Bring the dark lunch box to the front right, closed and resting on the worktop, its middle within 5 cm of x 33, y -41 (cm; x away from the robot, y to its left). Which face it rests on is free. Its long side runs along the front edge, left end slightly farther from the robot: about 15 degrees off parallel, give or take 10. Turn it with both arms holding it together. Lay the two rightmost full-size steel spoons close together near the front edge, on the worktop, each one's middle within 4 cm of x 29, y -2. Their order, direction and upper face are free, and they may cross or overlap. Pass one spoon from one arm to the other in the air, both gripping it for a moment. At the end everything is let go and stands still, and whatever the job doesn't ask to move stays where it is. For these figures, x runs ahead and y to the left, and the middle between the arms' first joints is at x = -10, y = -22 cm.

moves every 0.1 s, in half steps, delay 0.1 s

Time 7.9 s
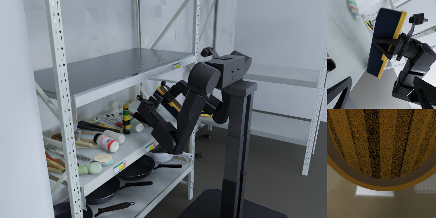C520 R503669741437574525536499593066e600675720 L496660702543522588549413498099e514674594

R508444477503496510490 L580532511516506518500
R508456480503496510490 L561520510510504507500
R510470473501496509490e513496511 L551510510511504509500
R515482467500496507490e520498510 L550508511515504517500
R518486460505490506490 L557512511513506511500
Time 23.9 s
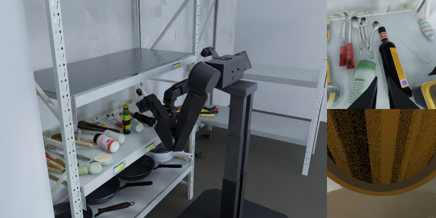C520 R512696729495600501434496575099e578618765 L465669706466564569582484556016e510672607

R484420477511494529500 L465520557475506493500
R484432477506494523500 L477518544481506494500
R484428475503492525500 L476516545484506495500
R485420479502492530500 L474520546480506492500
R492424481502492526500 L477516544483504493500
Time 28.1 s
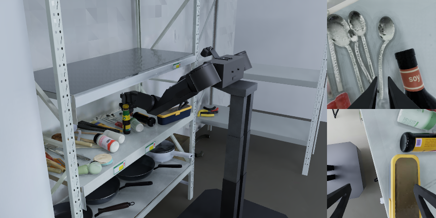C520 R518667712458586471431490572099e600612772 L440691735479589541585496552016e486638646

L493508507510494497500
L493508507510492497500
L494508509510492497500
L494506509510494497500
L496512505506496498500
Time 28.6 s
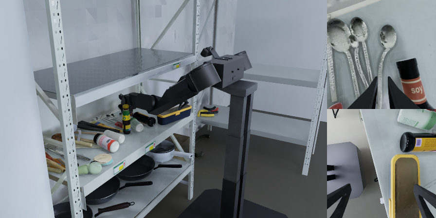C520 R518667712458586471431490572099e600612772 L438692737477584549582490556016e487638647

L494514502
L497514502
L498514504500498497500
L498514504e495474516
L498512501e495476514
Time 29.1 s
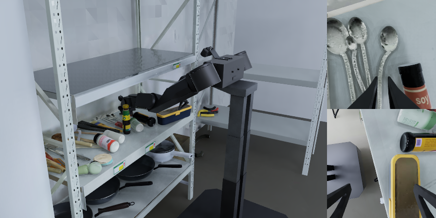C520 R518667712458586471431490572099e600612772 L438695740479583552581485557016e487635649

L491512491495502504500
L495512494
L498514494
L501514494
L502510499
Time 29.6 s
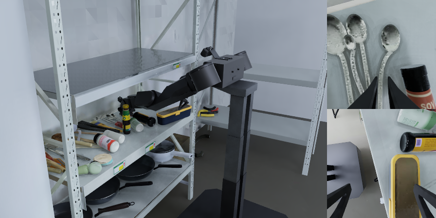C520 R518667712458586471431490572099e600612772 L437697739478583551582487557016e486632651

L502510499
L500500500500500500500
L500500500
hold
hold
L500500500500500500484
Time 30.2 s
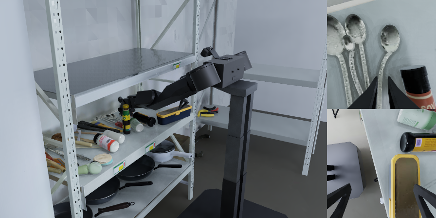C520 R518667712458586471431490572099e600612772 L437697739478583551582487556016e486632652

L500500500500500500484
L500500500500500500494
L500500500500500500494
L500500500500500500494
L500494500
L499486498
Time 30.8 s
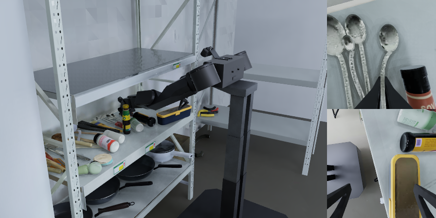C520 R518667712458586471431490572099e600612772 L437697739478583551582487556006e486632651

L499470498
L496458495
L487450485502498503494
L479444478
L482458486
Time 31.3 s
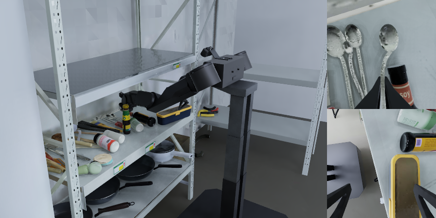C520 R518667712458586471431490572099e600612772 L439686740479584550582488556006e486635649

L487480492
L489504485
L488510484
L488508484
L487508482
L488508484
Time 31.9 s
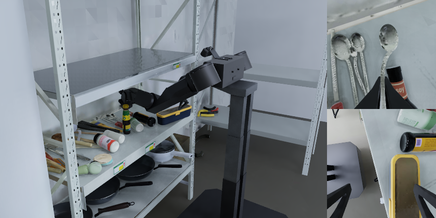C520 R518667712458586471431490572099e600612772 L438683740478583551582488556006e485635647

L492506489
hold
hold
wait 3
L521488485498504501494
L541476468500508503494
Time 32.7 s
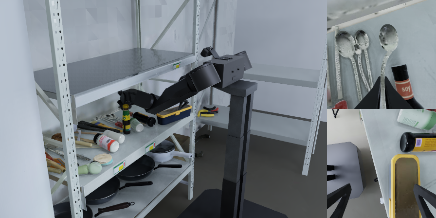C520 R518667712458586471431490572099e600612772 L439683738478584549582488557006e485638643

L551468461504512505494
L551464458504512505494
L553454467505512506494
L534464483505510506494
L535472477504512505494
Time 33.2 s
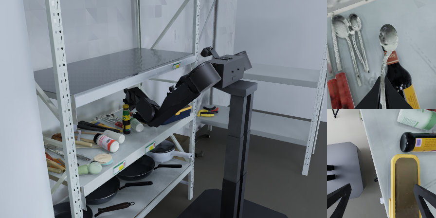C520 R518667712458586471431490572099e600612772 L450676728481583553586488549006e487649630

L543478461500512503494
L554476451500514503494
L539486472501510502494
L538484475504514502494
L547488459501520502494
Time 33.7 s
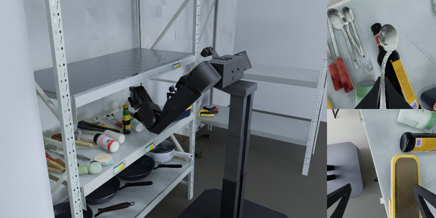C520 R518667712458586471431490572099e600612772 L460672720486583554591489541006e487654620

L552492443500524503494e490506428
L535500460500514503494e485494449
L532498462499518506494
L548498458500526503494
L546506444500526503494
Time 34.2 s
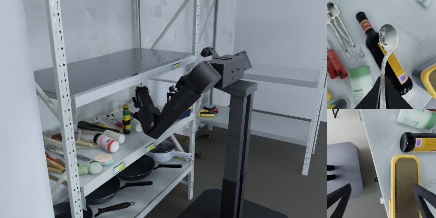C520 R518667712458586471431490572099e600612772 L470670709494582556597491524006e485654607

L544512438498526501494
L540510436497528502494e481474425
L533508444498524501494e476466433
L512516435496524505494
L509516437500528503494
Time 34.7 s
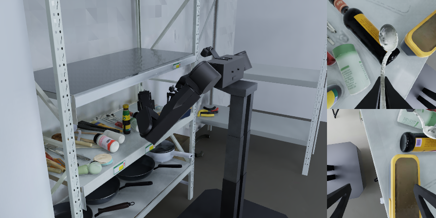C520 R518667712458586471431490572099e600612772 L479673694507583556600492500006e483650591

L500522438497522502494
L487532438496520501494
L479534441497522500494e486462451
L462544431493518500494e486458451
L466534450493508500494
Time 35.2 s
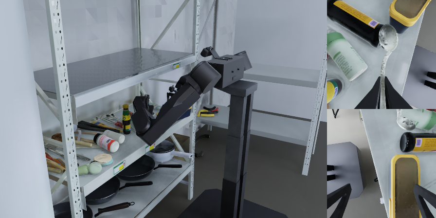C520 R518667712458586471431490572099e600612772 L478679679518583553597494476006e481643578

L466524460496508501494
L473526456500520500494
L453538435496516501494
L454530450494504502494
L467542467494502502494
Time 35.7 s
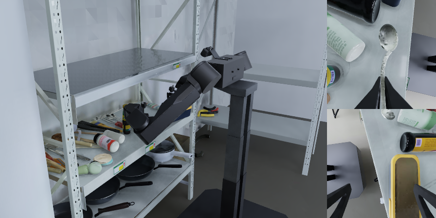C520 R518667712458586471431490572099e600612772 L472685667525583549593494464006e480638572

L478556474497508502494
L475572469497506500494
L484554482
L498538494496496495494
L504516509500498497514
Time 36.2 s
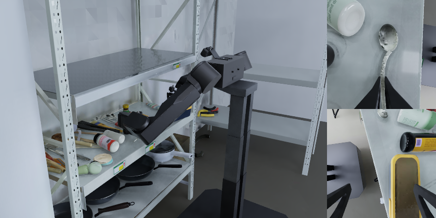C520 R518667712458586471431490572099e600612772 L468696661525585547591495459006e480638571

L507508513500500497511
L507506510499500498509
L507506510
L507506510
L508506511
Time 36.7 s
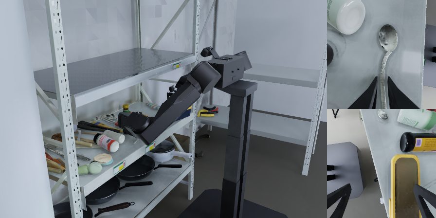C520 R518667712458586471431490572099e600612772 L468696662525585547591495459015e480638571

L506478508
L502448503
L512424526504490502500
L515410548505478504500
L535428559508480504500
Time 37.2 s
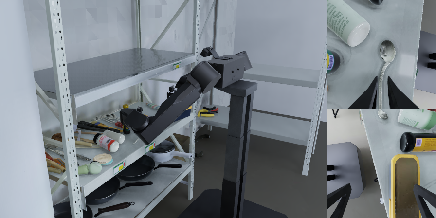C520 R518667712458586471431490572099e600612772 L470686668523584549595492470015e480639572

L538446563508482504500
L543462563508484501500
L546470568507484500500
L540472565507480500500
L536470563508482501500e520546548
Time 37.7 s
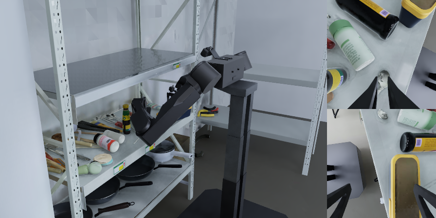C520 R518667712458586471431490572099e600612772 L476677683509582556600494492015e482645579

L527474564507480500500e519544553
L512476571509474499500
L505478558507482500500
L491480556507484500500
L465482560505476504500
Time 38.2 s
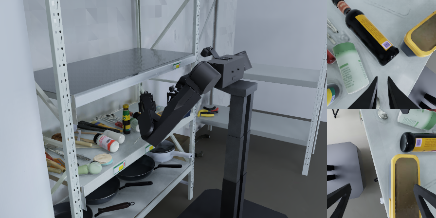C520 R518667712458586471431490572099e600612772 L478674697499580560599493511015e486653592

L464484563506476501500
L459490559504478499500
L447498553503478500500e491492556
L437496556503476500500
L459496535500486503500
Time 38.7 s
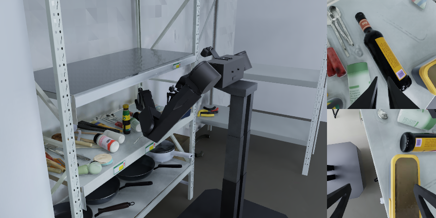C520 R518667712458586471431490572099e600612772 L467671711485577562594492532015e486654605

L464502536500486500500
L450504541501480502500
L441502555503478500500
L462494540501486502500
L459504532500484500500
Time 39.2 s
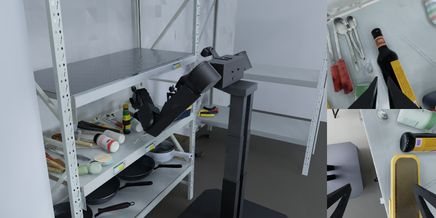C520 R518667712458586471431490572099e600612772 L458672721477576561589491545016e485652617

L445510537501480502500
L436512548500478500500
L457500533500486500500
L455512523500484500500
L441528521503480500500
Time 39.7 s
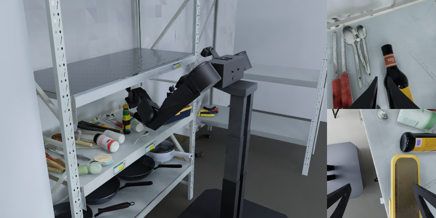C520 R518667712458586471431490572099e600612772 L447674729468574559582490557016e485648628

L442538525499478498500
L458522518499486498500
L467518512500490500500
L465520506500488500500
L469524505499490498500
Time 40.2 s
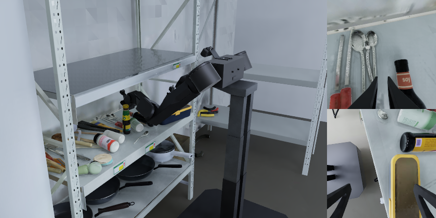C520 R518667712458586471431490572099e600612772 L437682733461574555574489567016e486646635

L476516508500492500500
L479510505500494500500
L484506505500496500500
L485502506502496499500
L486502508502496499500
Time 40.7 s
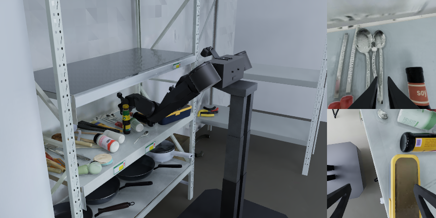C520 R518667712458586471431490572099e600612772 L433687734459574553571490570016e486644639

L486502508502496499500
L487502507502496499500
L491498504
L495496504
L497490507
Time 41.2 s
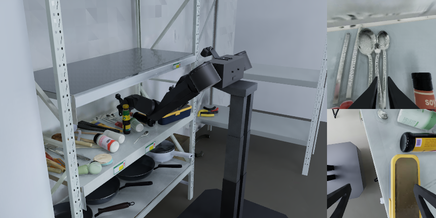C520 R518667712458586471431490572099e600612772 L431689734458574552569489572016e487642641

L497490507
L497488507
L497488507
L497490507
L501496504
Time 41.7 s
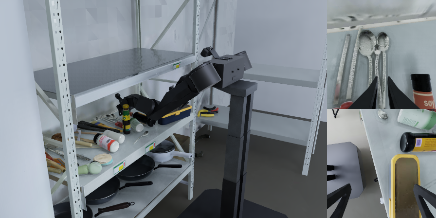C520 R518667712458586471431490572099e600612772 L431687735458574552569489572016e486642641

hold
hold
hold
L498506501
L498512504
L497518507500500497500
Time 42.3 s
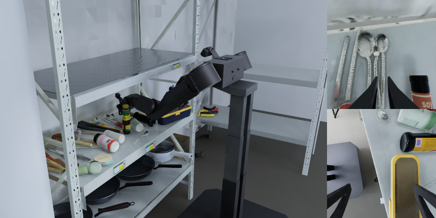C520 R518667712458586471431490572099e600612772 L431689735458574553569489572016e486641643

L498518511502502496500
L494518509502500496500
L492518506
L494518505
L494516505500500497500
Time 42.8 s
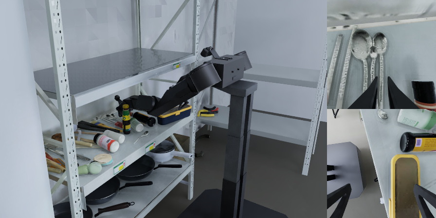C520 R518667712458586471431490572099e600612772 L430693738459573555569486571016e487638646

L495512504
L495514496
L500514500
L503512500
L501504502
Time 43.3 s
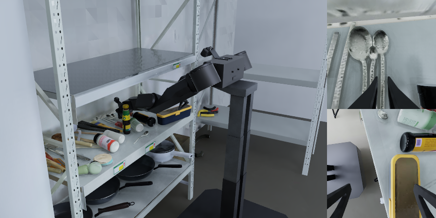C520 R518667712458586471431490572099e600612772 L430696739461574555569485571016e487636649

hold
L498496501
L500496503
L500496503
L500496503
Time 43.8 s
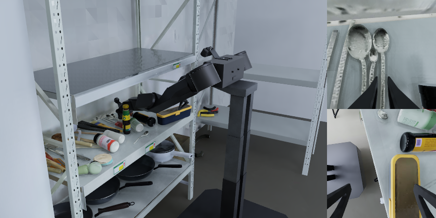C520 R518667712458586471431490572099e600612772 L429696738460574555569485571016e487635650

L501496502500500500484
L501498502500500500484
L501500502500500500495
L501500502500500500495
L501498502500500500495
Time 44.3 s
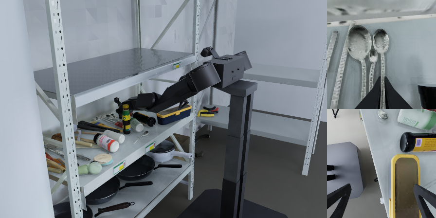C520 R518667712458586471431490572099e600612772 L430696739460574555569485571006e487635650

hold
hold
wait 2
R500500500500500500461 L500486500
R500500500500500500461 L502472503
R500502500500500500475 L502448503501504502495
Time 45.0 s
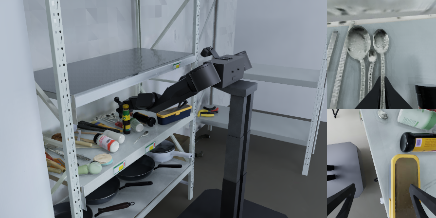C520 R518667712458586471431490572066e600612772 L431692741461574555569484571005e487637648

R500502500500500500495 L501440492500506503495
L512450469501508504495
L528460453502510506495
L546472452502512506495
L534482465500508507495
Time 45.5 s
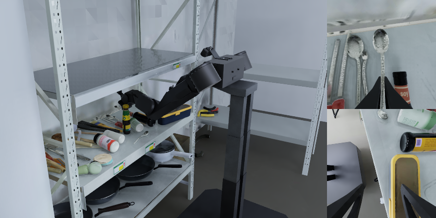C520 R518667712458586471431490572059e600612772 L438681736466575557573482566005e486644639

L532474469501508509495
L541474458499510506495
L549478448499510506495
L533496457498506504495
L535492460499510506495
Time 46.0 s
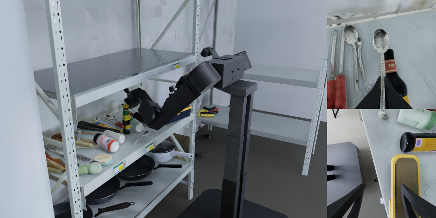C520 R518667712458586471431490572059e600612772 L450675729469573561578483560005e488652627

L544488451499514506495
L547486439500516507495
L534500451498512504495
L536500454498516504495
L546500447500524503495
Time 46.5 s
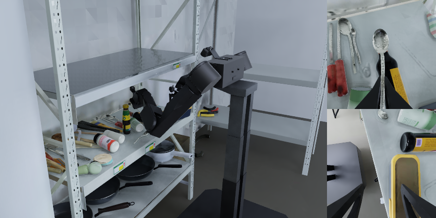C520 R518667712458586471431490572059e600612772 L460671721476572565585484550005e489656615

L545500436498524504495
L542514428495526504495
L545508433501534504495
L526508447499522506495e503502439
L522514442496520505495e504500440
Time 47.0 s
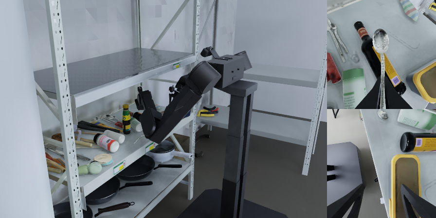C520 R518667712458586471431490572059e600612772 L472670708491571570595486526005e488656601

L538510440498530504495
L520510446497520502495
L516514447495520504495
L538510450500532503495
R494496495494494502500 L537516441498536504495
